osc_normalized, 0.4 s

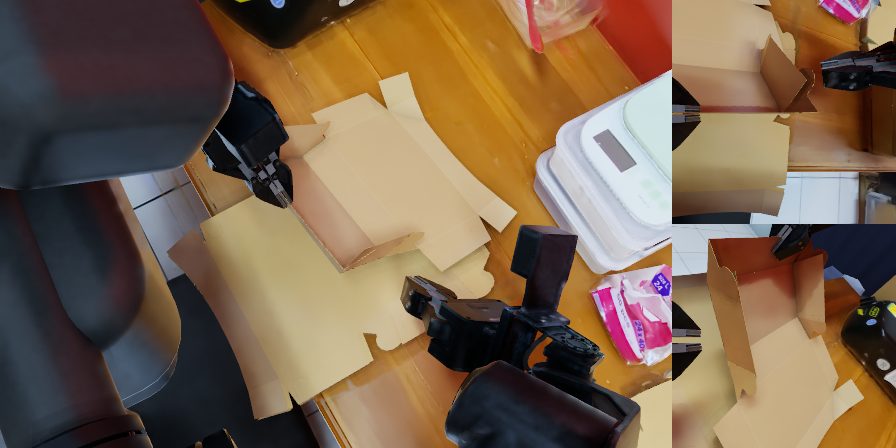R 280 -93 158, -19 75 -63, 80 -25 -54, 5. L 196 71 182, 18 -51 -84, -98 -19 -10, 2. Camera 108 -241 966, 15 30 -94, 89 -45 0

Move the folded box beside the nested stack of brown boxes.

[0.185, -0.010, -0.077, -0.083, 0.131, -0.438, 0.62, 0.000, 0.000, 0.000, 0.000, 0.000, 0.000, 1.00]
